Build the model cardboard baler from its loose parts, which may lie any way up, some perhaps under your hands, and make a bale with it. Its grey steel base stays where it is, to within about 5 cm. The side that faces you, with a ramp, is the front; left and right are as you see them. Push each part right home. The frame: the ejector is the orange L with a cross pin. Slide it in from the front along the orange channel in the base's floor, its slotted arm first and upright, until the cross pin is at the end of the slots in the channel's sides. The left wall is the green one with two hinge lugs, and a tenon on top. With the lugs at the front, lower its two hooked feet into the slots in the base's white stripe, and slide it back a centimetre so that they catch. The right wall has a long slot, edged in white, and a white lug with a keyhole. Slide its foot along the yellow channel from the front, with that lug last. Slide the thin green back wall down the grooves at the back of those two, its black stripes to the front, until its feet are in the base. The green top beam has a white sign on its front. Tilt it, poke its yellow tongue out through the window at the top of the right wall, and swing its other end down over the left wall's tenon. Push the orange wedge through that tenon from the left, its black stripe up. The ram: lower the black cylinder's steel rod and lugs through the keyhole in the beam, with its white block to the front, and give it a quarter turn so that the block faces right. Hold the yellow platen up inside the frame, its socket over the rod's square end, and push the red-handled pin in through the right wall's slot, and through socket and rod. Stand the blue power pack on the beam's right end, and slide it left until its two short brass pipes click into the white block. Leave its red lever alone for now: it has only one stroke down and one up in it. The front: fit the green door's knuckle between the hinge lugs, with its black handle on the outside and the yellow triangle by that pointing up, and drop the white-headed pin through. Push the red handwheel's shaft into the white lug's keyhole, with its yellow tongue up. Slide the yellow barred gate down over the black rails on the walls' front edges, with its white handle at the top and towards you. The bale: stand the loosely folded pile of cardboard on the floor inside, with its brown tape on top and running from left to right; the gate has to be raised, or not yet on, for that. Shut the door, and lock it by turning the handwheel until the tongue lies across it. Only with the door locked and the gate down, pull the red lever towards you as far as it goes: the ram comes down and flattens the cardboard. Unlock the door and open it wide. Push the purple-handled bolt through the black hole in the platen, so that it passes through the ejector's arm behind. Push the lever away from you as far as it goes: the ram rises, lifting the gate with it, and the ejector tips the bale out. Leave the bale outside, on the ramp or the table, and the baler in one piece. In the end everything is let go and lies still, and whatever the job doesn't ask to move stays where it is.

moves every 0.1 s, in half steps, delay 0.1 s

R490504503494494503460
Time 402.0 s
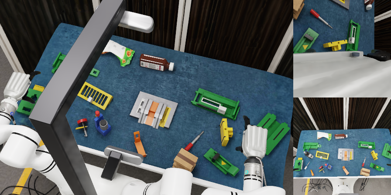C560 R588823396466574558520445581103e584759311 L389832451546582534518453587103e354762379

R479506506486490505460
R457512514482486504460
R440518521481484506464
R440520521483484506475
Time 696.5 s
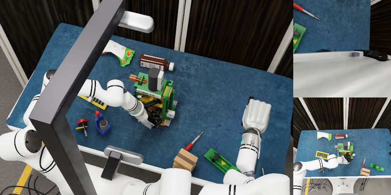C560 R592807410485584552527453584045e582742313 L516848441569512571497599486017e424770417

hold
L500498502
L500496502
L500492502
L500486502
L500486502
L500490502
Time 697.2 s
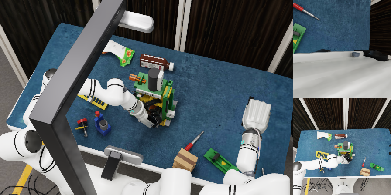C560 R592807410485584552527453584045e582742313 L516846441569513571497599486017e424769418

L500492502
L500492502
L502492502
L502492502
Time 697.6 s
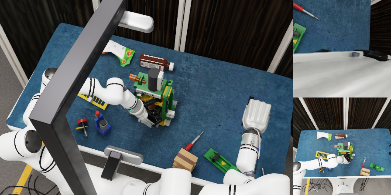C560 R592807410485584552527453584045e582742313 L516845441569513571496599486017e424768418

L500492502
L500492502
L500492502
L500494502
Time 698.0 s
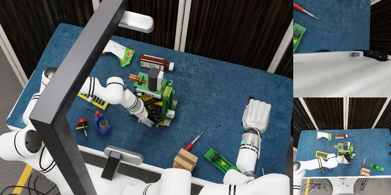C560 R592807410485584552527453584045e582742313 L516844441569513571496599486017e424768418

L502496502
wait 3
L502496502
L502494502
L502494502
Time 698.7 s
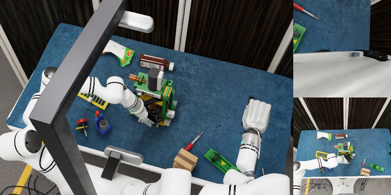C560 R592807410485584552527453584045e582742313 L515843441569513571496599486017e424767418

L502492502
L502492502
L502494502
L500500500
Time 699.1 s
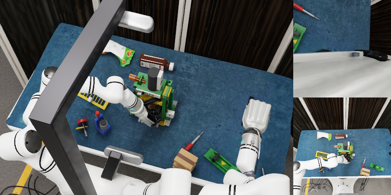C560 R592807410485584552527453584045e582742313 L515843441569513571496599485017e424767418

hold
hold
hold
hold
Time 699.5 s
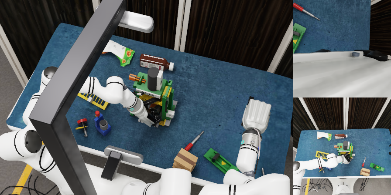C560 R592807410485584552527453584045e582742313 L515843441569513571496599486017e423767418

L502502500
hold
hold
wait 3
R494504497496492496485
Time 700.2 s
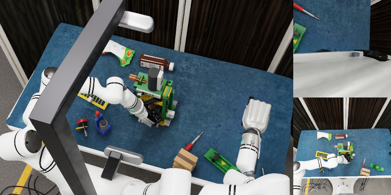C560 R592807410485584552527453584045e582741313 L516843441569512571497599486017e423768418

R488506497491482493485
R476518496485474489493
R466526495481470484500
R452538496481466486500
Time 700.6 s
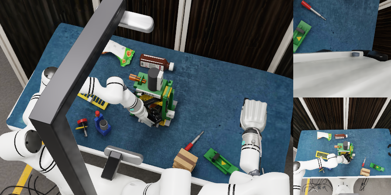C560 R588809410483588544513458590035e581739313 L516843441569512571497599486017e423768418

R450540497481466486500
R446546497481466486500
R444548499481466486500
R466532501489480491500
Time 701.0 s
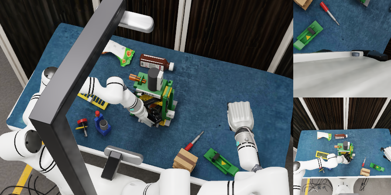C560 R578818409483595527488470595035e581737316 L516843441569512571497599486017e423768418

R464532501489480491500
R454542500485474489500
R458538500487478491500
R460538502489480493500
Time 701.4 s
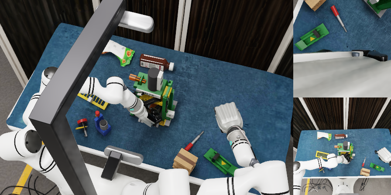C560 R570825409486598516471481594035e582738321 L516843441569512571497599486017e423768418

R456546500487476491500
R458540500487478491500
R458540500487480491500
R452548500485476489500
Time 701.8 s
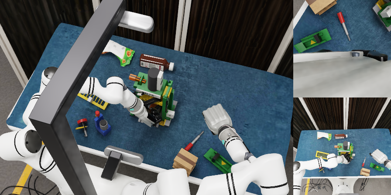C560 R562833409491599506457491590035e582740326 L516843441569512571497599486017e423768418

R454544498487478491500
R456542498487478491500
R454550498485478489500
R454546498487480491500
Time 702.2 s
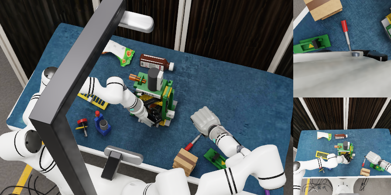C560 R554842408498600495444503583035e582742333 L516843441569512571497599486017e423768418

R456548494485480491500
R461550492483478488500
R461546492485480489500
R472540495489484491500
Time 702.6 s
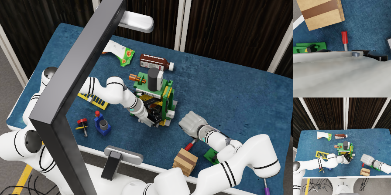C560 R545852407507599485434516573035e580745342 L516843441569512571497599486017e423768418

R481536492488488495500
R489530493491488493500
R490524495495490493500
R494520497496494498500
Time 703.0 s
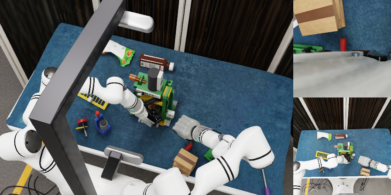C560 R542858405513597479429524566035e578748349 L515843441569512571497599486017e423768418

R498518496
R502516496
R500514496
R503516494
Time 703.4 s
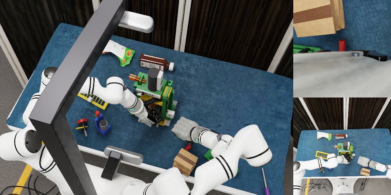C560 R542861405514596478428525564035e577750351 L515843441569512571497599486017e423768418

R500514496498498500500
R498510496
hold
hold
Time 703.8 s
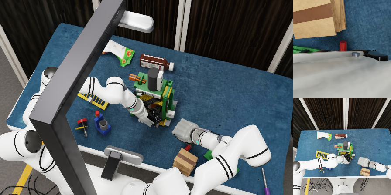C560 R542864404515596477427526564035e577751351 L515843441569512571497599486017e423768418

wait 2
R500512498
R505524494
R507532491
R507532491
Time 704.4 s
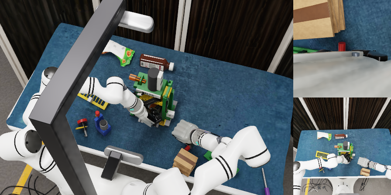C560 R542866404515596478427526563035e577754351 L515843441569512571497599486017e423768418

R503522492
R503518494
R503516494
R505514494
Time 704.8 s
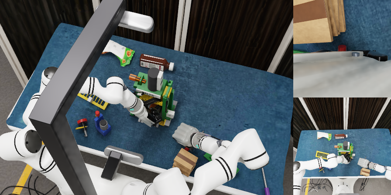C560 R543871403515596477427526563035e578758351 L515843441569512571497599486017e423768418

R503514494
R504516496
R502510496500500500490
R502504496500500500490
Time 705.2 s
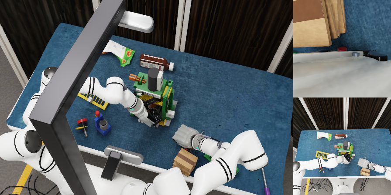C560 R543873402515596478427526563032e578760351 L515843441569512571497599486017e423768418

hold
hold
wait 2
R500506500
R500510500
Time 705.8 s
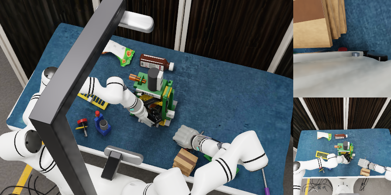C560 R544874402515596478427526563025e578760351 L515843441569512571497599486017e423768418

R500506500500500500477
R500502498500500500477
R500500500500500500487
R500500500500500500487
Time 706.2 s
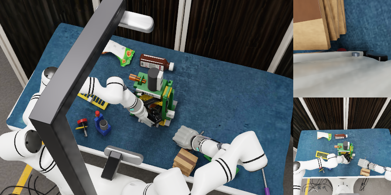C560 R543875402515596478427526563017e578761351 L515843441569512571497599486017e423768418

R500500500500500500487
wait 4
R500472500
R500444500
R499438508501490488490
R497448510500478478490
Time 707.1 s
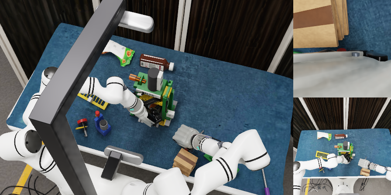C560 R543869401516596477426527562017e577755351 L515843441569512571497599486017e423768418

R493462511496474476490
R497468516497472472490
R500474520495470471490
R504474524493470471490
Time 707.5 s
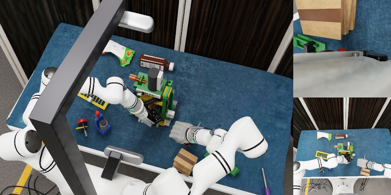C560 R542862403536591479423542548017e572745357 L515843441569512571497599486017e423768418

R514472539495466469490
R520472548497464472490
R529476557498464476490
R535478561498464480490
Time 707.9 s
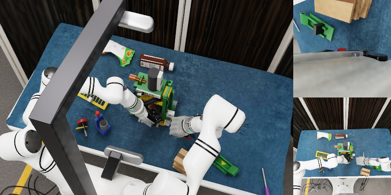C560 R546857410556582484424558529017e556735370 L515843441569512571497599486017e423768418

R528484547499474486490
R526486543501476490490
R536486547501476492490
R547484559501474490490
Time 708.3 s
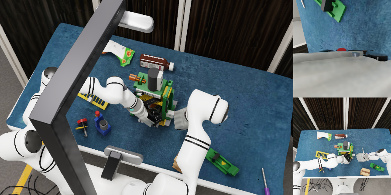C560 R552854419565576495425565515017e547736376 L515843441569512571497599486017e423768418

R545484556503472492490
R543486552505470494490
R542490544502474496490
R540488542505470494490
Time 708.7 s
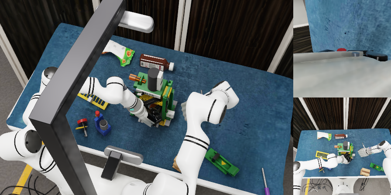C560 R561850431568572510427568502017e547743378 L515843441569512571497599486017e423768418

R540486542507464495490
R535484533507464493490
R526486522505462492490
R513486513505462492490
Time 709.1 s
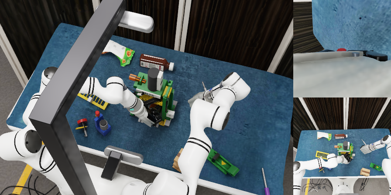C560 R569847439566568531432572488017e551752378 L515843441569512571497599486017e423768418

R509486507505462492490
R500486498503464490490
R496484496505464490490
R489480491503464490490
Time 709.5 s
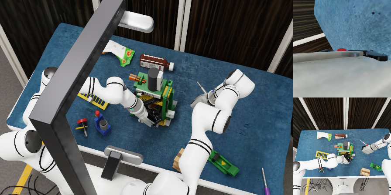C560 R570845440559563551442577472017e552755377 L515843441569512571497599486017e423768418

R487478493505464488490
R479480488505464486490
R477478486503464486490
R473478485503464486490
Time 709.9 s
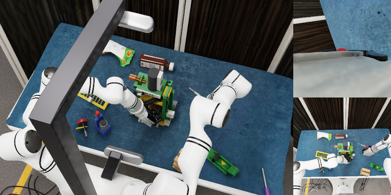C560 R566842437548557567458582460017e549745377 L515843441569512571497599486017e423768418

R469480483505464486490
R469484483503468488490
R473484489503474490490
R482488496503484494490
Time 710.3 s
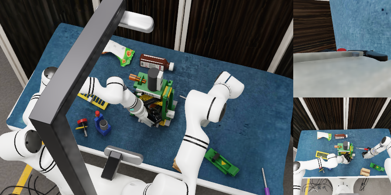C560 R560839433534553578476585453017e545736377 L515843441569512571497599486017e423768418

R484492499502490496490e476486504
R484494503503490494490e473488506
R484496503502492496490
R486498505
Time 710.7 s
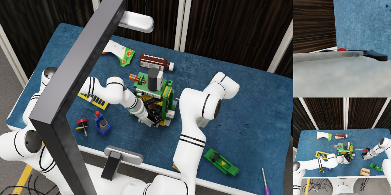C560 R557838432530550581483586453017e541733377 L515843441569512571497599486017e423768418

R485498507
R483496508
R479498506
R486500505
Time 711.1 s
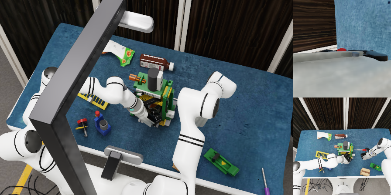C560 R555838433529550582484587453017e540732377 L515843441569512571497599486017e423768418

R492500503
R496498504
R496498504
R496498504
R496498504
R496498504
hold
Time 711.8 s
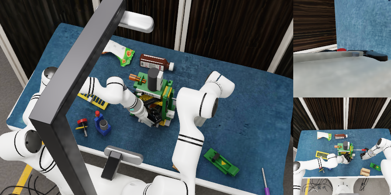C560 R554838433529550582484587453017e539732377 L515843441569512571497599486017e423768418

hold
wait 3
R496500502
R490500501
R488500503
